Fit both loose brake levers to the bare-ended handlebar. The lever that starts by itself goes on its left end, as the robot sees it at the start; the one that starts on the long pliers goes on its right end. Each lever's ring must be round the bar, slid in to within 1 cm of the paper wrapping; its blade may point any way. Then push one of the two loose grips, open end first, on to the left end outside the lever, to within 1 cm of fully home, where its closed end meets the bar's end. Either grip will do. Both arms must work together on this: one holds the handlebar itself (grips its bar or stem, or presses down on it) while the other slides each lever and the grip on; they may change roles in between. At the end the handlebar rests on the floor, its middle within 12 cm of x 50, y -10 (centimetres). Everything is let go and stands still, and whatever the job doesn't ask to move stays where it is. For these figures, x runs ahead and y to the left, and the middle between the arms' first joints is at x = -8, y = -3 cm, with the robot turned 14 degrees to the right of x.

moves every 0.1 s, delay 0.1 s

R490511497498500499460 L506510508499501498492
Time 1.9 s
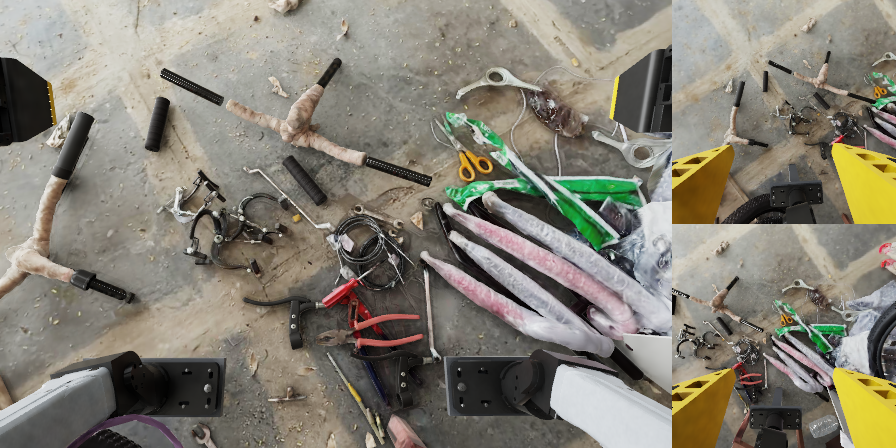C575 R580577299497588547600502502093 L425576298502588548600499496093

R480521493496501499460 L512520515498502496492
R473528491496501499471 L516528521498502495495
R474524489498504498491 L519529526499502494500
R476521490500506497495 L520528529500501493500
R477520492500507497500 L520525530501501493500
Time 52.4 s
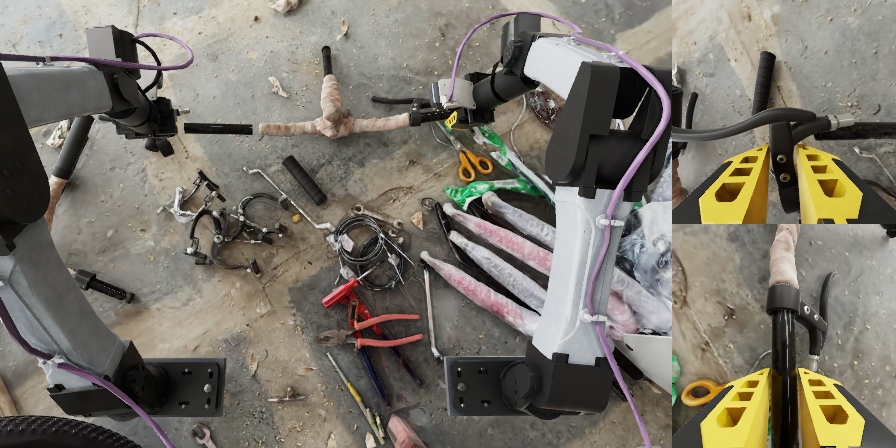C575 R562682358456589512490482598022 L415669345485594531598510515022

L496504511500480491490
L497505512500482492490
L499505510500486494490
L501505507500490496490
L502505506500493497490
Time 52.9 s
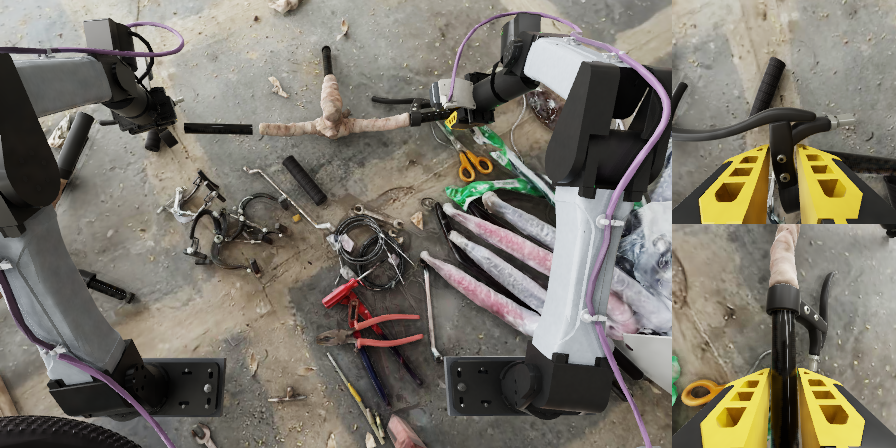C575 R562682358456589512490482598022 L413672349487594530595503532022

L503505506500495498490
L503504509500496498490
L503502511501496499490
L504501512502496499490
L504499509501497499490
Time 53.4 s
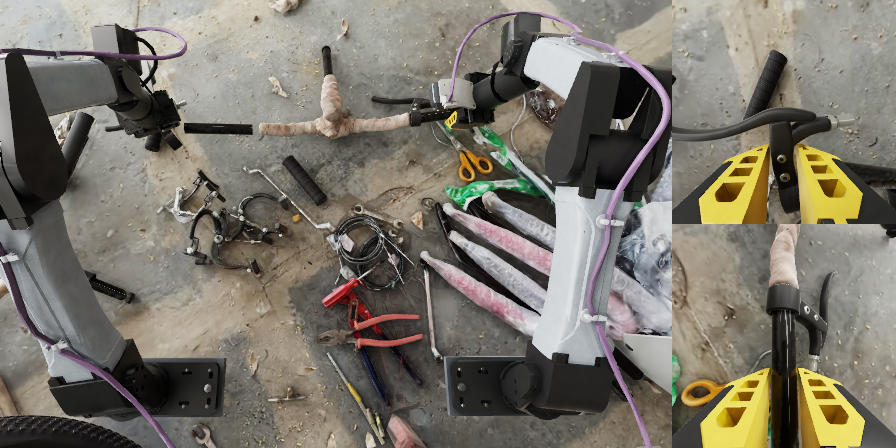C575 R562682358456589512490482598022 L413676349487595528593502536022

L502497509502497499490
L502496509502497499490
L502495509502497499490
L502495509502498500490
L502495509
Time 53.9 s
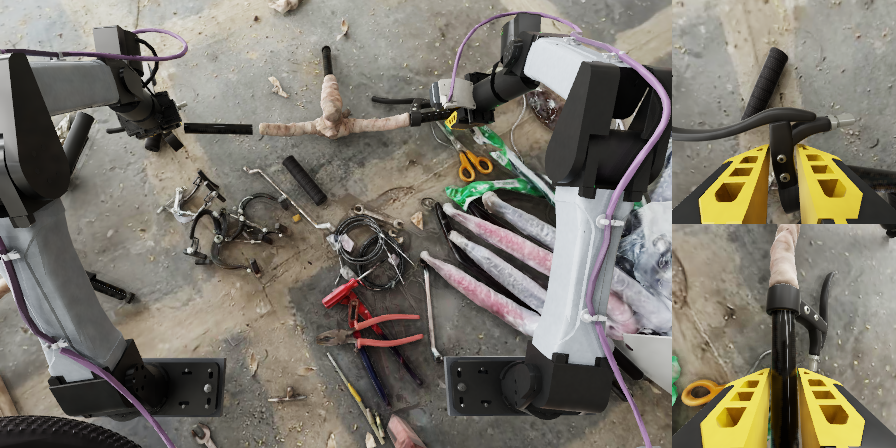C575 R562682358456589512490482598022 L413677349488595528593501537022

L502496507
L502498503
L502500500
L502501498
L500501498
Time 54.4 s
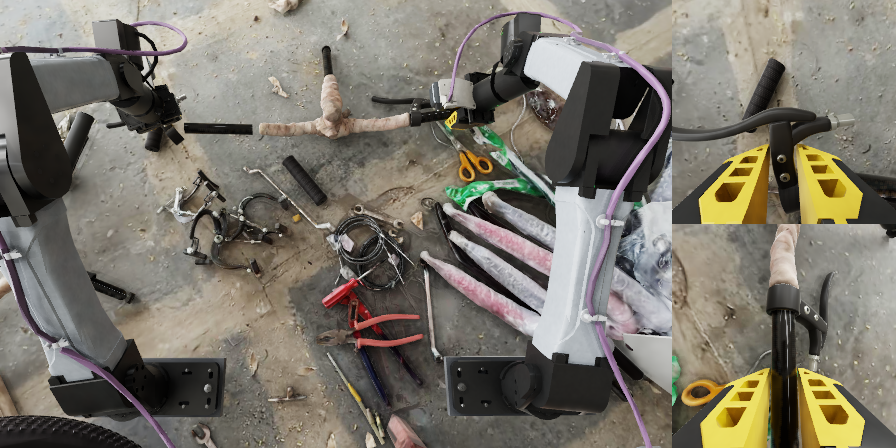C575 R562682358456589512490482598022 L413676352487594530592500538022

hold
hold
hold
L503500501
L506500504
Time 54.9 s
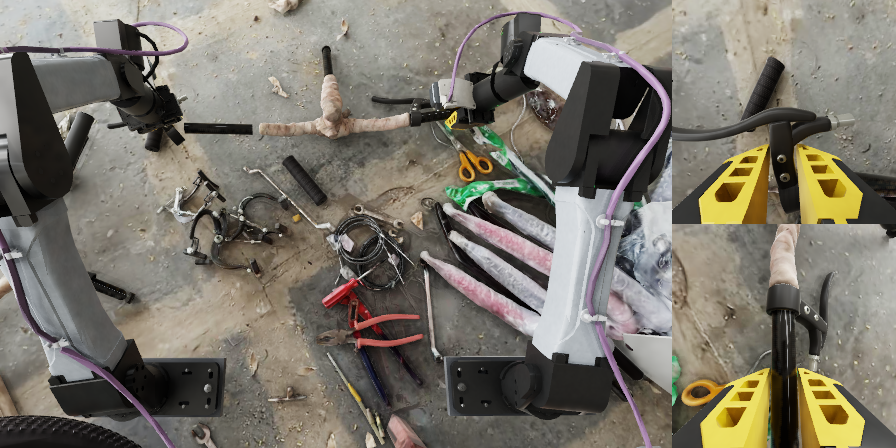C575 R562682358456589512490482598022 L414676352488595530592500538022

L508500506
L508500507
L507500507
L504500505
L504499506499504502490
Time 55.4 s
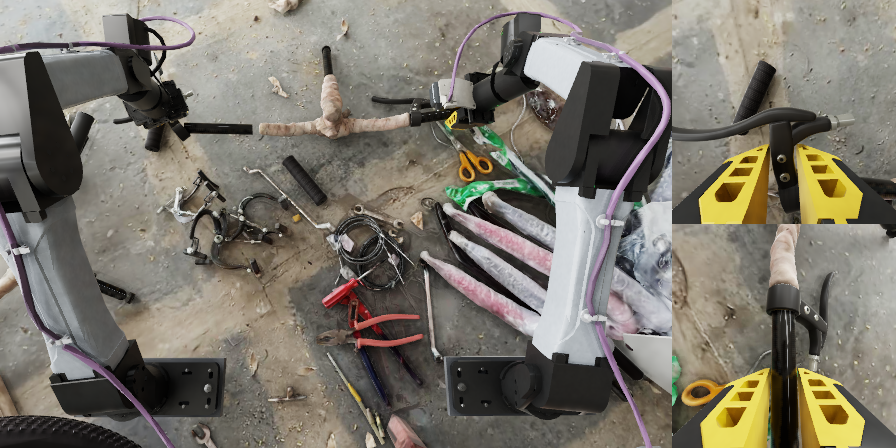C575 R562682358456589512490482598022 L416676354488595529593500538022

L505498508499508503490
L505497509499510504490
L507496510500515506490
L510496512500520507490
L509496511500518506490
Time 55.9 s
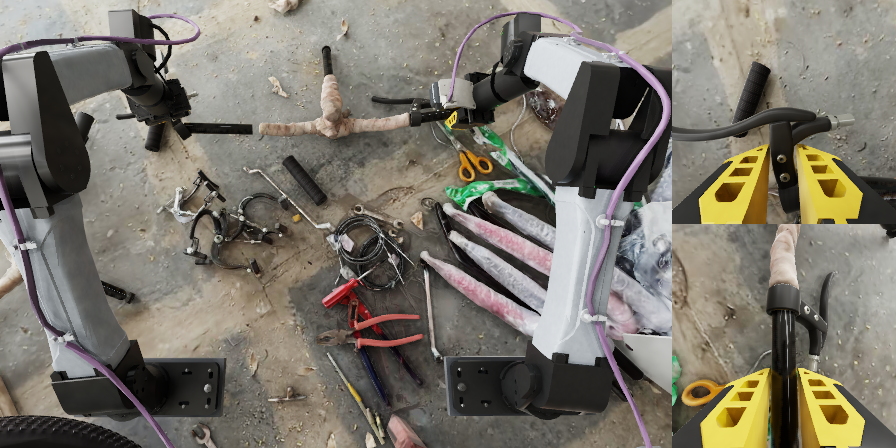C575 R562682358456589512490482598022 L418676355488596527595504530022

L511496511500520506490
L513497511500522507490
L512497510501520506490
L514498509500520506490
L516498508500520504490
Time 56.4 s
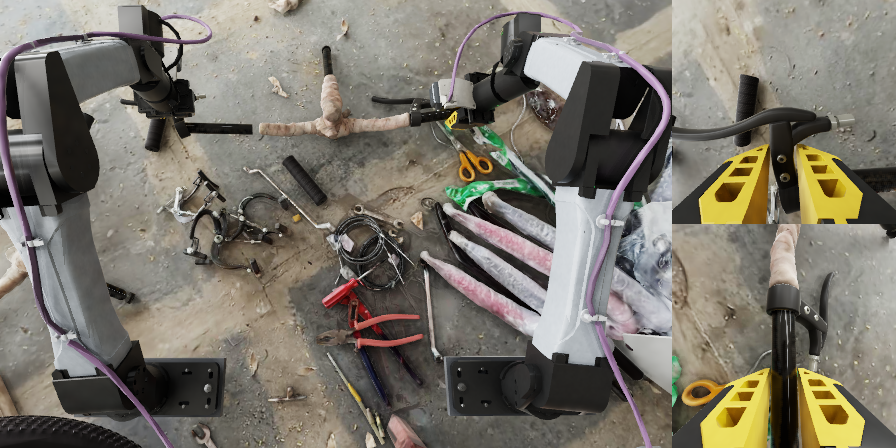C575 R562682358456589512490482598022 L420676357486595527599511510022

L518499508500521504490
L519499507500521503490
L520500506500521503490
L521500505500520502490
L518500505500516501490
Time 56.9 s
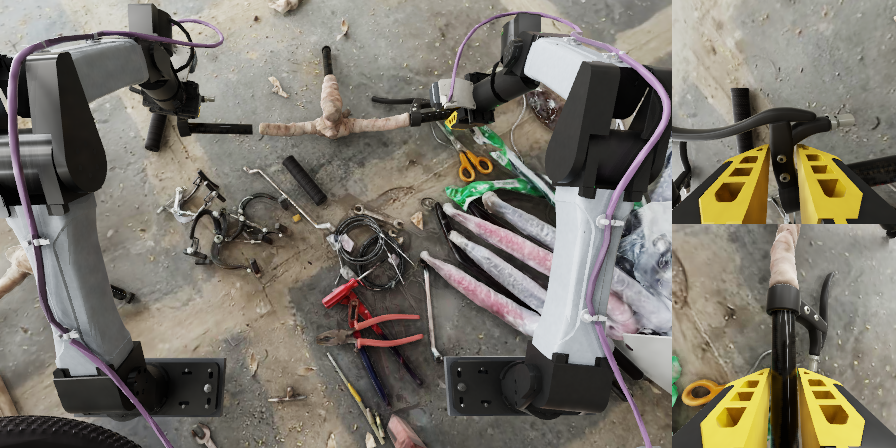C575 R562682358456589512489482598022 L423676358486595527598517490022

L518501505501514500490
L518501504501512499490
L518501504501512499490
L517501503501511499490
L515501503501509498490
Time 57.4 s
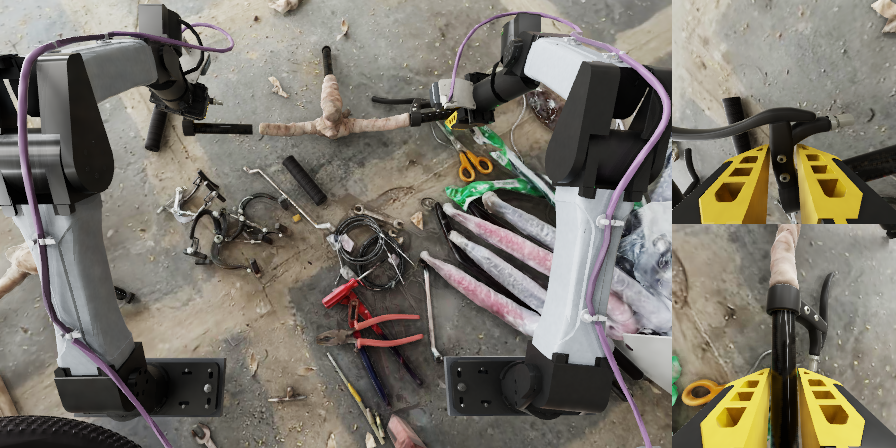C575 R562682358456589512489482598022 L427677359488595528596519478022

L512500503501507498490
L509500503501505498490
L509500503501504498490
L509500503501504498490
L508499503501504498490
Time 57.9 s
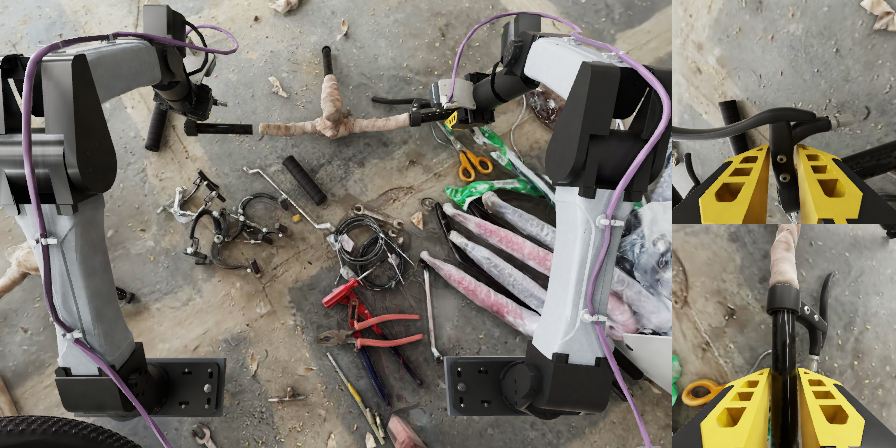C575 R562682358456589512489482598022 L429677359489595528595519474022

L506499503501503498490
L504499503502502499490
L503499503
L503499503
L502499503
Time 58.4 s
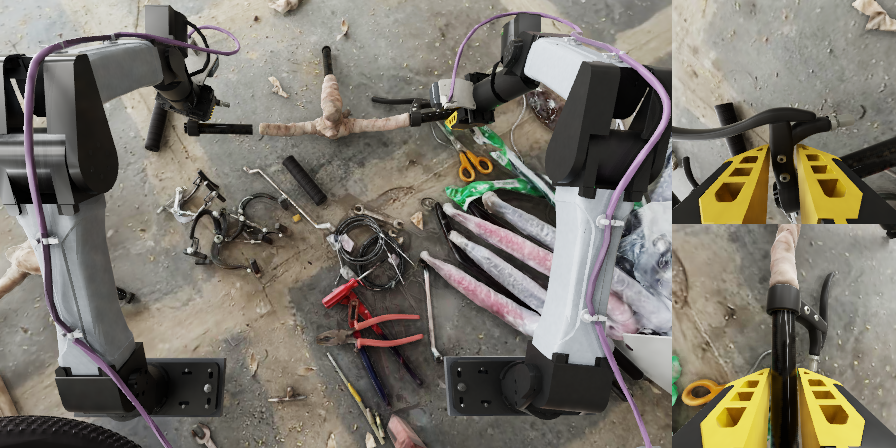C575 R562682358456589511489482598022 L430677359490595528594518472022

L501498502
L500499502
L500499502
L500499502
L500499502
L500499502
hold
L499498501
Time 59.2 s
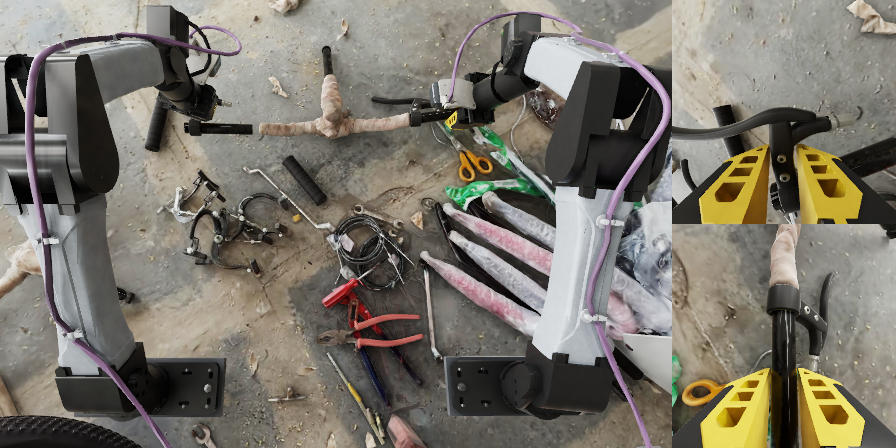C575 R562682358456589511489482598022 L431677359491595529594517471022

L498498501
L498498501
L499498501
L499498501
L499498501
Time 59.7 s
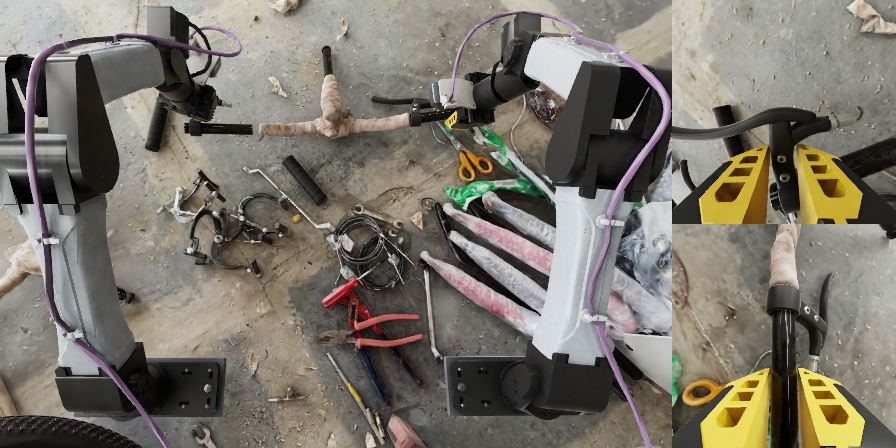C575 R562682358456589511489482598022 L431678359491595529594517471022

L499498501
L502498501
L505499500
L514501501
L523503502
L528504502
L534506502
L538507503
L538508503498499498490
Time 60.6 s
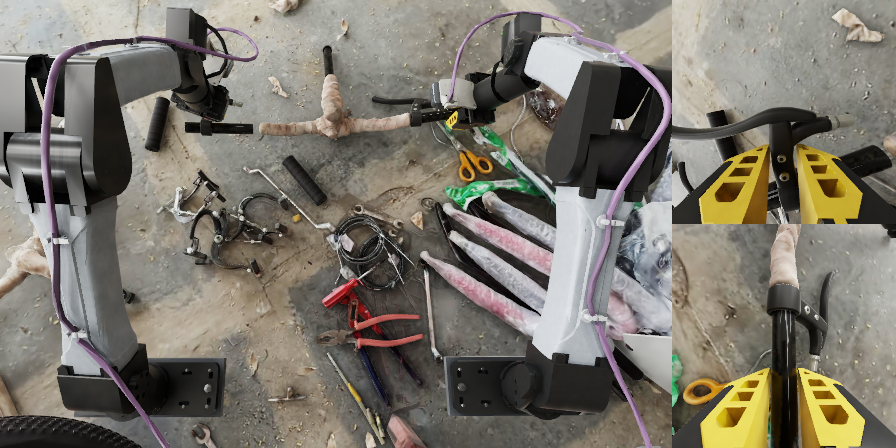C575 R562682357456589511490482598022 L438678360489594531593520471022

L534508503498498498490
L531508503497498498490
L532509502497498498490
R498500501 L532509502497498498490
R498500501 L531509500497498498490
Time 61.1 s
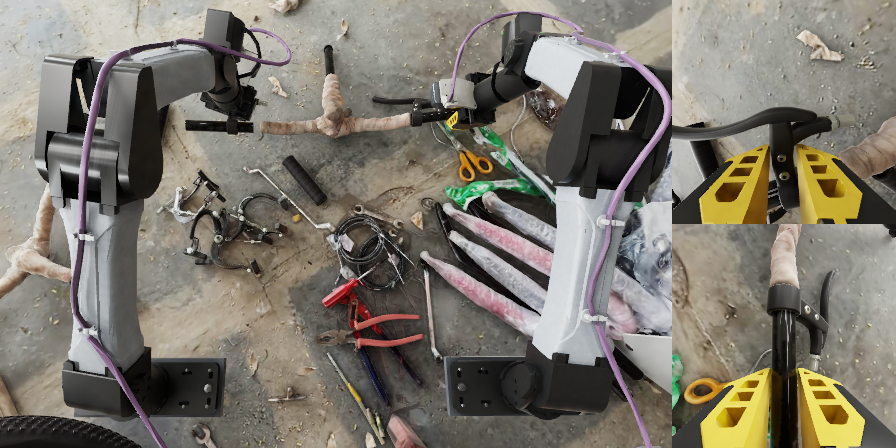C575 R562682357457589511490483598022 L450680362490594532593520470021

R498500501 L526508499497498499490
R498500501 L522507498497498499490
R498500501 L513506497496498499490
R498500501 L509506497496497500490
R498500501 L507506497496497500490
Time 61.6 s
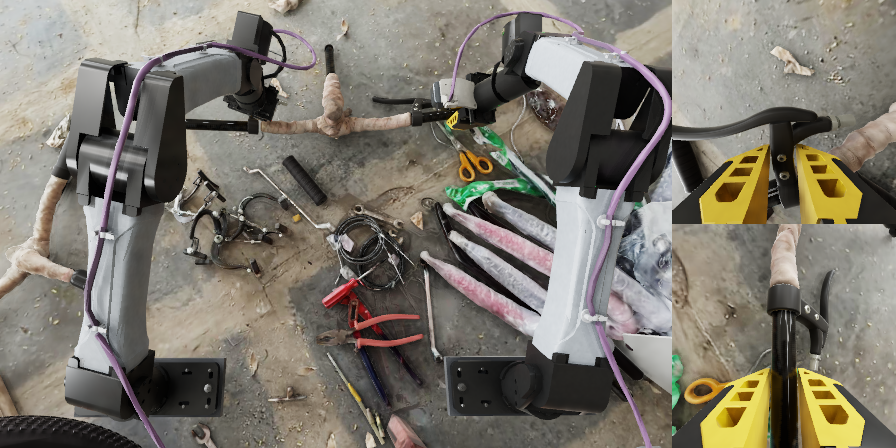C575 R562682357457589511491483598022 L459682363492594533594519470021

R498500501 L508506497496498500490
L509506497496498501490
L509507497496499501490
R498500501 L512507497496499501490
L512507497497499500490
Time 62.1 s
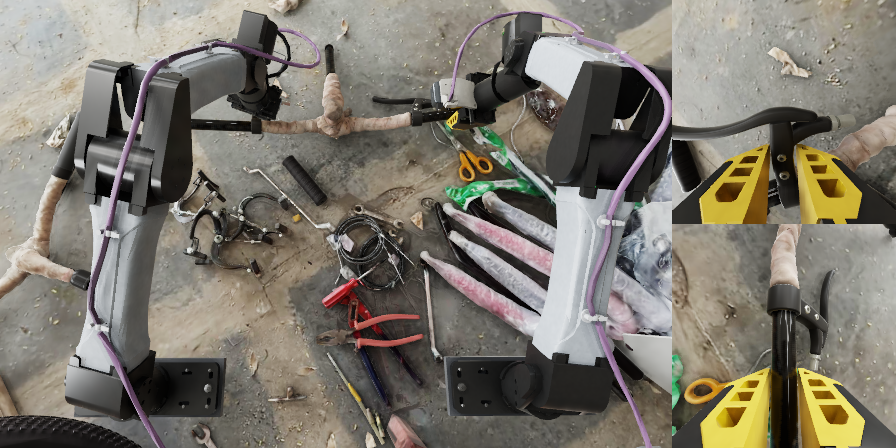C575 R562682357457589511491483598022 L461682363491594532594519471021

L512506497497499499490
L512506497497500499490
L512506497497500499490
L512506497497500499490
L512506497
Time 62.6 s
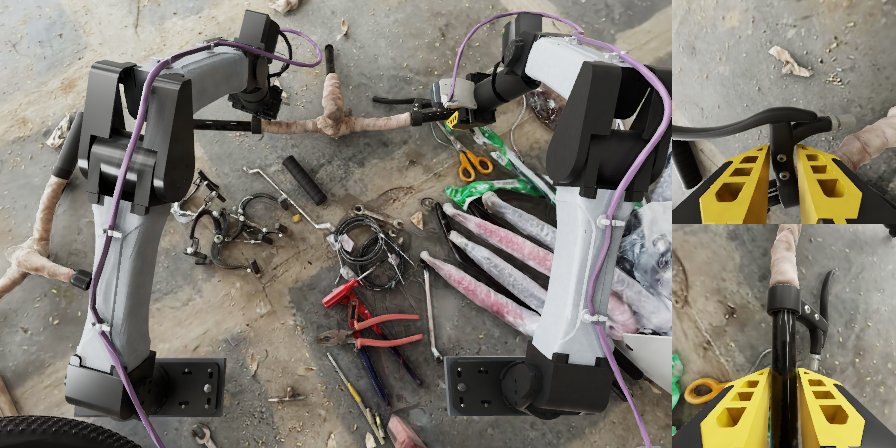C575 R562682357457589511491483598022 L461682363489594531594520472021

L512506497
L512505497499501497490
L512505497499501497490
L512505497499501497490
L506502499499500498490
L500500501500500500490
L501500501500500500514
L501500501500500500509
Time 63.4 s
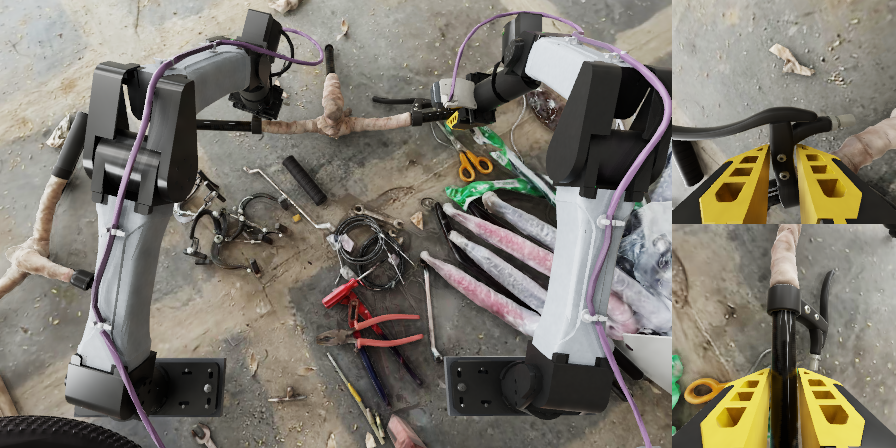C575 R562682357457589511491483598022 L461683363487594530594521472021

L501500501500500500508
L495502498
R500501498 L487504496497498502500
R500501498 L486504496497498502500
R500501498 L486483496497498502500
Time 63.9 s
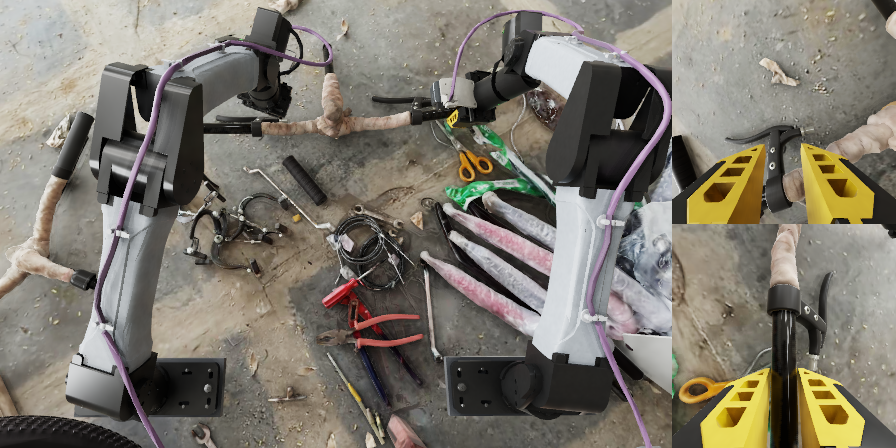C575 R562682358456589512489481597022 L465681365490594533594520471031

R500501498 L488463495497499502500
R500501498 L494453493498497502500
R500501498 L500444493501495501500
R500501498 L506441491505489499500
R500501498 L510445487507483497500
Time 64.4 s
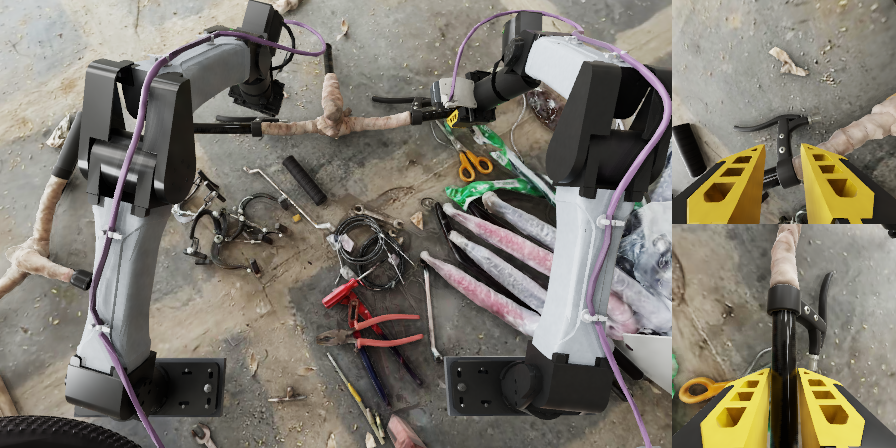C575 R562682358456589512489481597022 L462676363489595529595519475031

R500501498 L513459476506479497519
R500501498 L514473469506477498519
R500501498 L513483468506475499511
R500501498 L511485473509474498500
R500501498 L510486481512473498500
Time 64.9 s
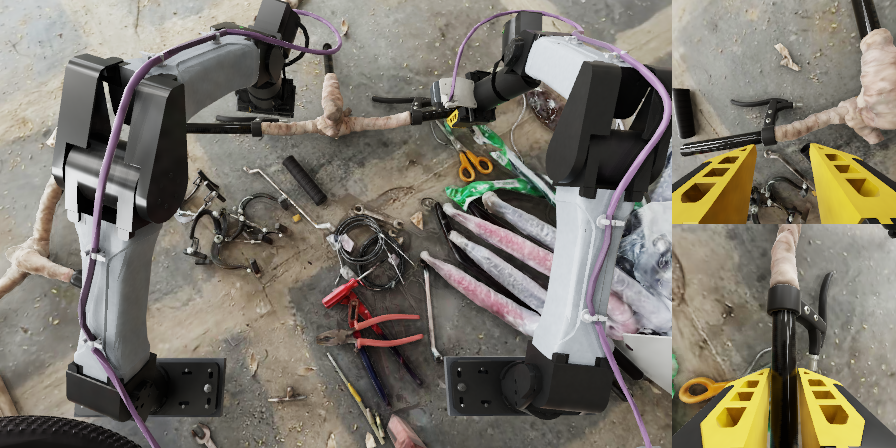C575 R562682358456589512489481597022 L468668353486594530599515498049

R500501498 L508487484513473498500
R500501498 L508493487514472498500
R500501498 L508500486514472497500
L507503486513474498500
L506504488512477498500
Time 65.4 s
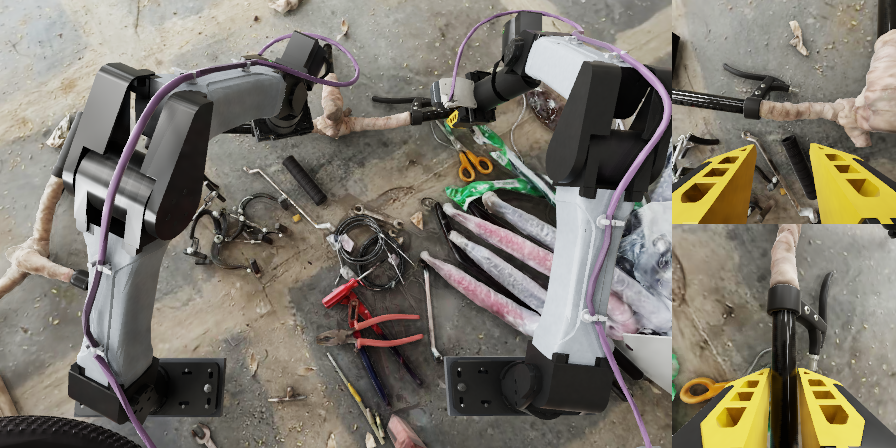C575 R562682358456589512489481598022 L474673344480593532595510529049

L504502491511480499500
L500500493509485501500
L497503492507488502500
L496505491505489503500
L496507489504490503500
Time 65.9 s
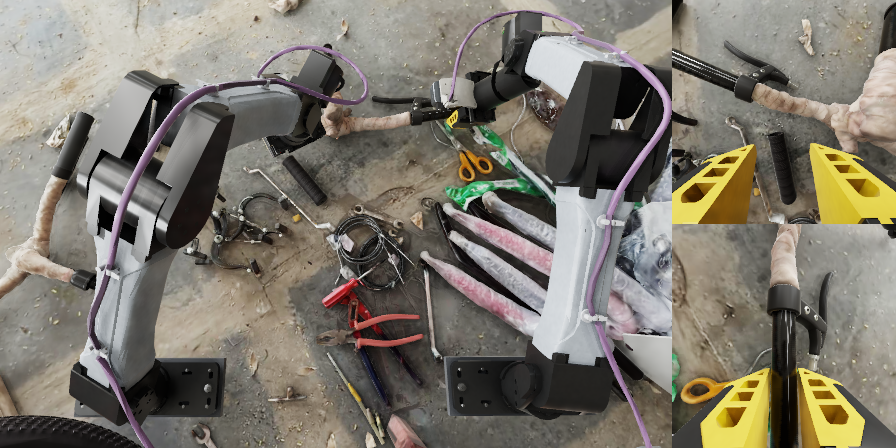C575 R562682358456589512489482598022 L477675342478591536587502548049

L496508489503492504500
L495511487502493505500
L494513486501493505500
L493515485501493505500
L492514485500494506500
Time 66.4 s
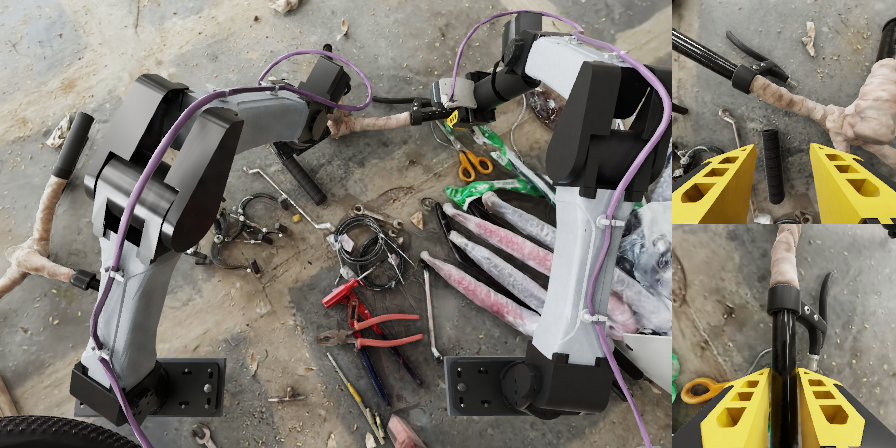C575 R562682358456589512489482598022 L479675341477590538583497556049

L491511487500496506500
L490508489500498507500
L489507490500499507500
L489507491500499507500
L490507490499500507500
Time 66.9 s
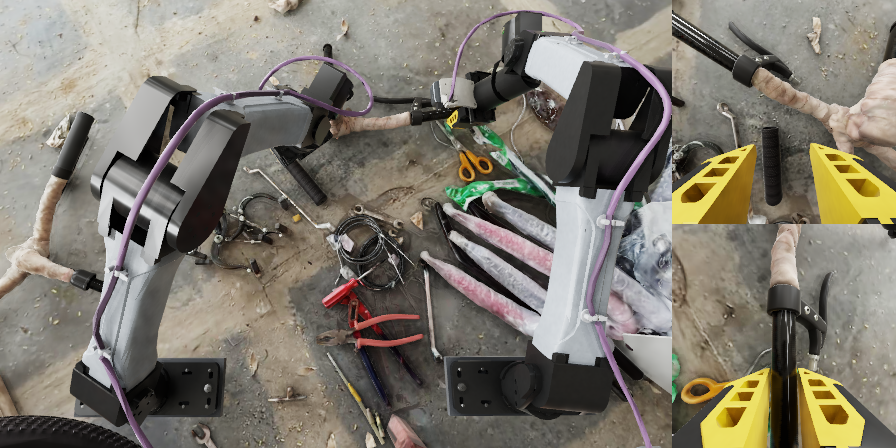C575 R562682358456589512489482598022 L479677340476590537580497560049

L492505492499500506500
L495503495499500504500
L496502497
L497502498
L498501498
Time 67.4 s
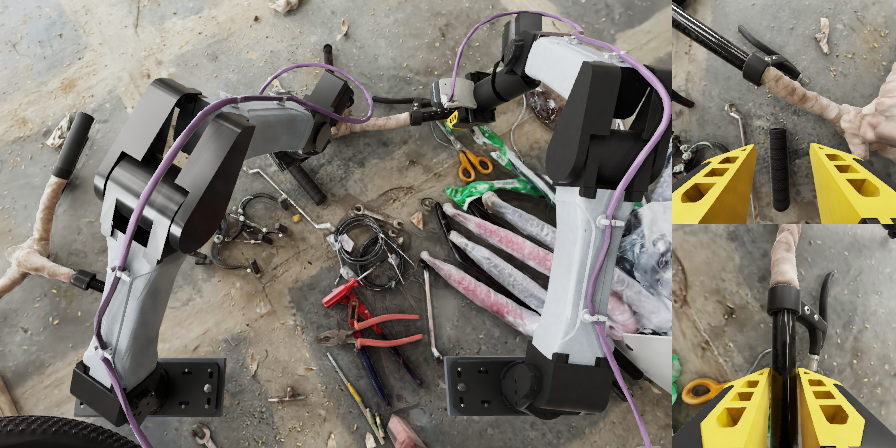C575 R562682358456589512490482598022 L478678338471588538580501560049

L499501498
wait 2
L505510493501497499500
L510520488503495497500
L513531484503496498500
L513533487503497498500
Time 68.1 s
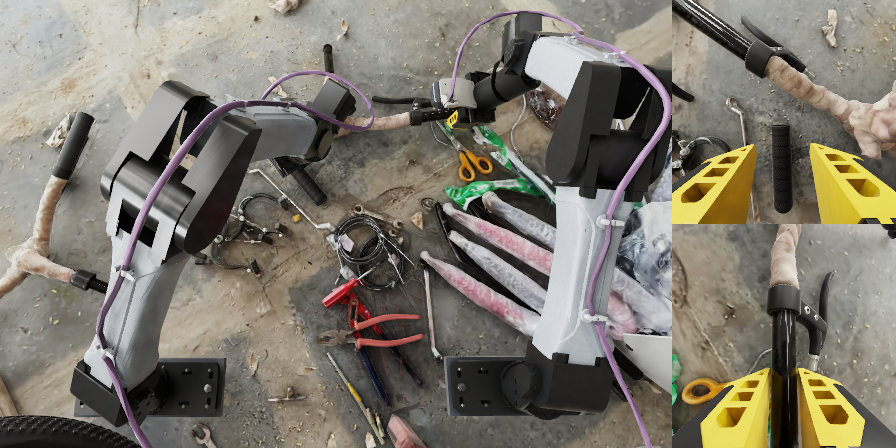C575 R562682358456589512490482598022 L478682335470588536579502561049

L511523495503498498500
L506516502504498497500
L504511505504498498500
L503512505503499498500
L502512503
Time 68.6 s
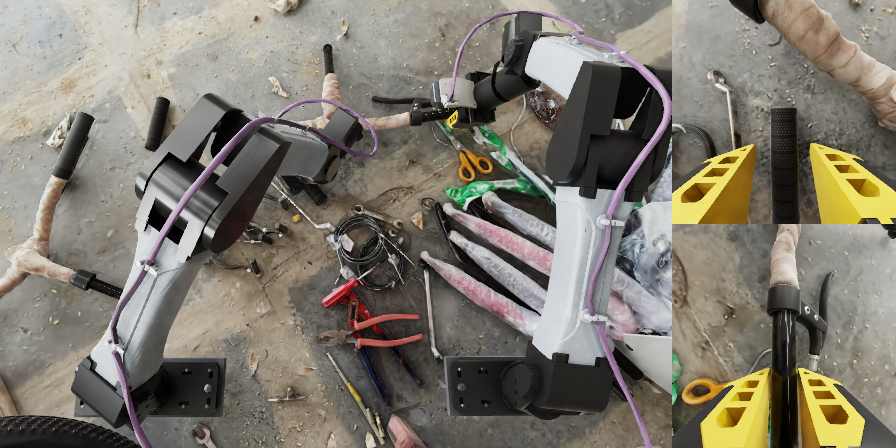C575 R562682358456589512490482598022 L480692330469588535578502562049

L503509504
L504506505502499499500
L504503506
L504504506
L505503508503500498500
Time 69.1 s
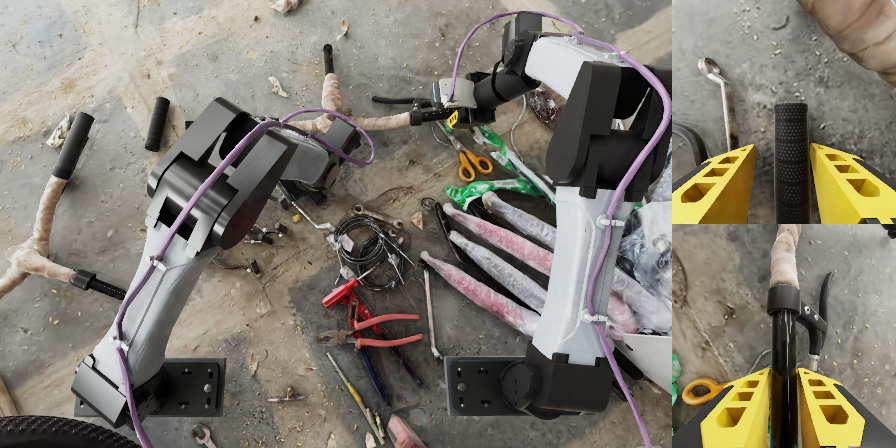C575 R562682358456589512490482598022 L479697329468589534578504563049

L506502509503500498500
L506500509503500498500
L506499508502500498500
L506498508
L506498508
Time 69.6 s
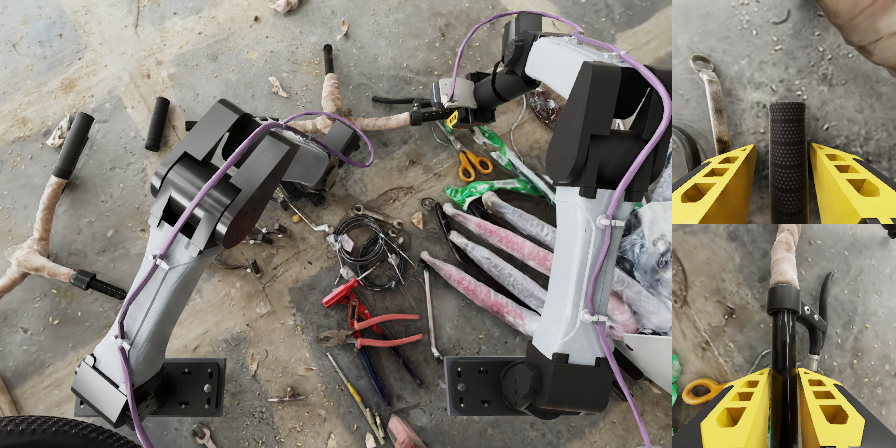C575 R562682358456589512490482598022 L479699329468588534578504563049

L506498508
L506498508
L506498507
L504498505
L503498503
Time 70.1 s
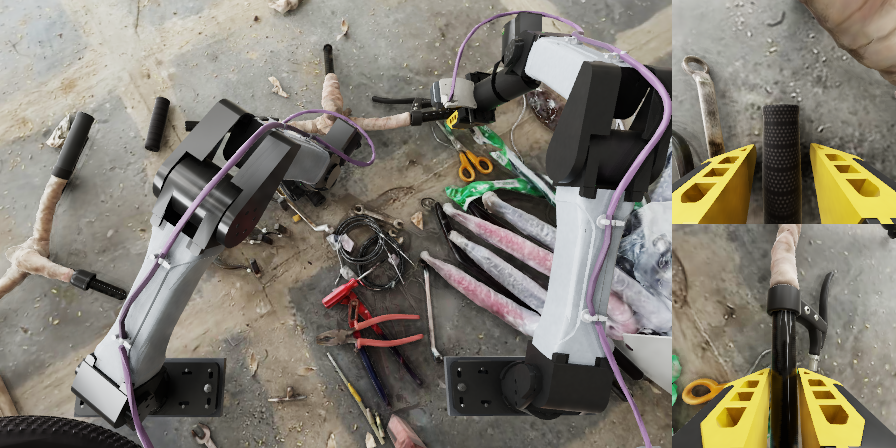C575 R562682358456589512490482598022 L480699330469588535578502563049

L502499502
L502499501
L501499501
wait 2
L501499500500500500460
L501499500500500500460
L501499500500500500469
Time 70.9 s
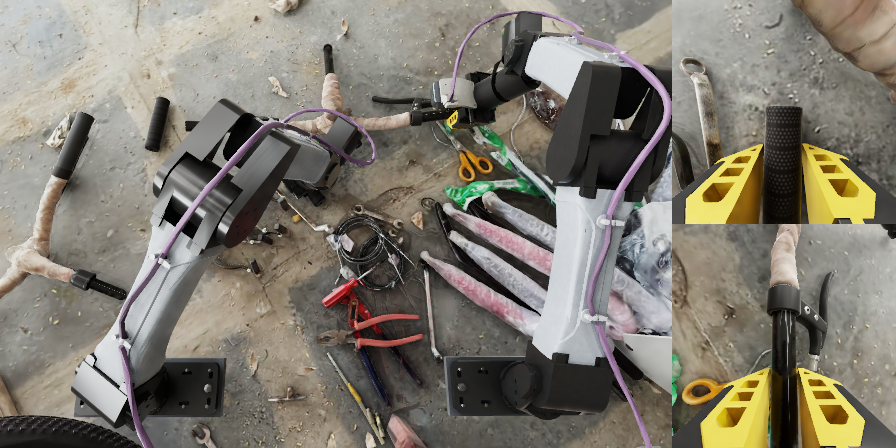C575 R562682358456589512490482598022 L480699331469588536578502563032

L501499500500500500469
L501499501501500500469
L501478501
L501456500
L501436500
L501418500
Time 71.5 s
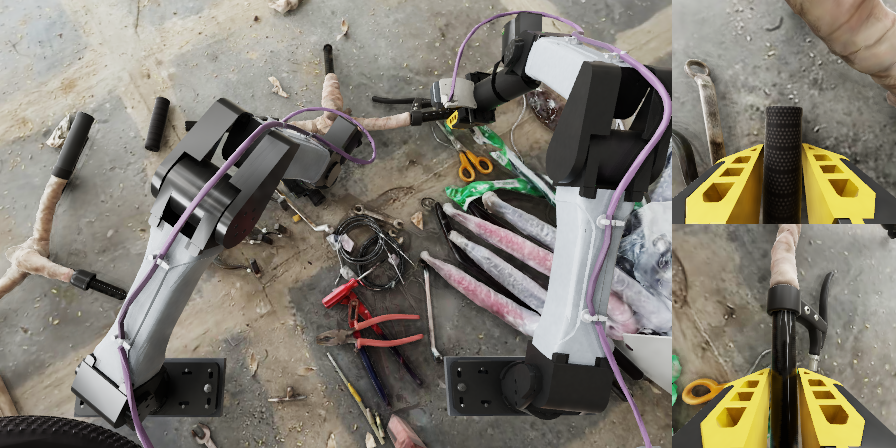C575 R562682358456589512490482598022 L480696331469588535578502563032

L497421500500501499490
L489435494
L475456487494509501490
L465471482490517502490
L455480485489522501490
